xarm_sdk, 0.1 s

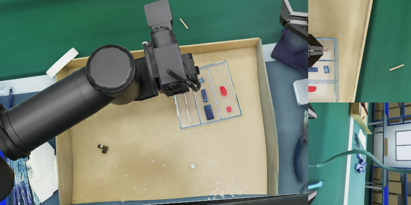R 464 -217 122, 95 16 -27, 17 -99 0, 107. L 322 57 52, 0 0 -100, 13 -99 0, 1. Camera 152 -16 854, 16 17 -97, -9 -98 -18
right.set_servo_cartesian([464.4, -216.7, 121.9, -179.5, -74.1, 9.0])
right.set_gripper_position(850)
left.set_servo_cartesian([321.7, 56.8, 52.4, 179.8, 0.0, 7.7])
left.set_gripper_position(12)

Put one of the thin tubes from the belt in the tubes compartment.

left.set_servo_cartesian([321.1, 55.8, 41.8, 179.8, 0.0, 7.6])
left.set_gripper_position(0)
